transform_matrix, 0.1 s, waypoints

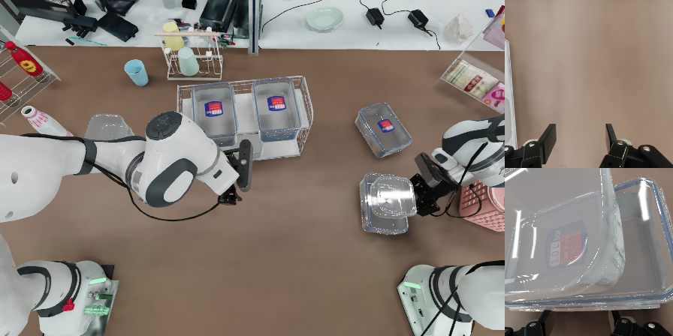R 252 -493 35, -30 50 -81, 92 -8 -39, 62. L 261 47 170, -2 -34 -94, -100 4 0, 59. Camera 1 4 909, 40 1 -91, 1 -100 0
right matrix: 0.256 0.919 -0.300 0.252 0.861 -0.075 0.503 -0.493 0.440 -0.387 -0.811 0.035; gripper: 0.062
left matrix: -0.038 -0.999 -0.017 0.261 -0.938 0.042 -0.344 0.047 0.344 0.003 -0.939 0.170; gripper: 0.059

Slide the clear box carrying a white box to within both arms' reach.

right matrix: 0.264 0.918 -0.296 0.256 0.862 -0.086 0.500 -0.474 0.434 -0.387 -0.814 0.035; gripper: 0.061
left matrix: -0.038 -0.999 -0.017 0.262 -0.938 0.042 -0.345 0.046 0.346 0.003 -0.938 0.169
